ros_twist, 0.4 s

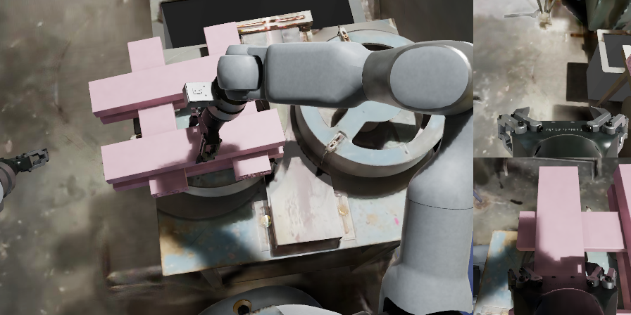R 484 -3 216, 1 40 -92, 99 -11 -4, 83. L 610 374 170, 56 -10 -82, -12 -99 4, 101. Camera 98 28 1255, 30 -10 -95, -33 -94 0

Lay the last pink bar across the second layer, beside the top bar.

right_twist: {linear: {x: 0.000, y: 0.001, z: -0.002}, angular: {x: 0.00, y: 0.00, z: 0.00}}
right_gripper: {position: 0.042}
left_twist: {linear: {x: 0.000, y: 0.000, z: 0.000}, angular: {x: 0.00, y: 0.00, z: 0.00}}
left_gripper: {position: 0.101}
